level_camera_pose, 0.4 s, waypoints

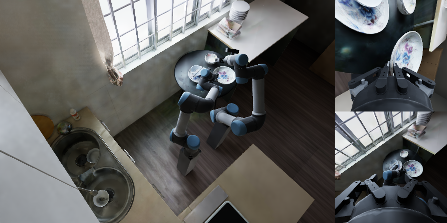R 432 1240 1140, -21 75 63, 97 22 6, 85. L 497 1675 1299, 54 78 33, 66 -63 41, 9. Camera 1886, 1 87 49, 100 -2 0
R608810535479575563597522506085 L624919575554578533566437541009

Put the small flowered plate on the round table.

L624936575552579532568439542000
